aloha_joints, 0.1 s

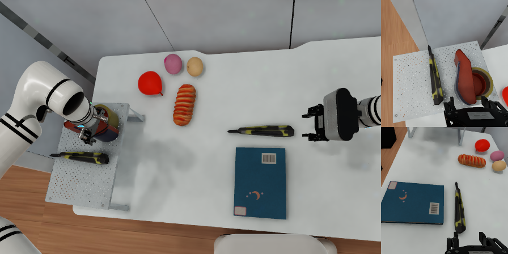R joints 54 77 33 67 -64 43 -78, 395 -89 126, 13 53 -84, 99 -1 15, 45. L joints -51 -47 138 84 -80 -83 -110, 360 454 240, 8 36 -93, 97 -23 0, 60. Camera 150 -2 919, 29 26 -92, 6 -96 -26
[-0.883, -0.821, 2.406, 1.471, -1.390, -1.450, -1.924, 0.95, 0.942, 1.343, 0.577, 1.177, -1.115, 0.759, -1.363, 0.72]

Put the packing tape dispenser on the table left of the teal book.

[-0.838, -0.846, 2.423, 1.372, -1.362, -1.379, -1.825, 0.96, 0.942, 1.343, 0.577, 1.177, -1.115, 0.759, -1.362, 0.72]
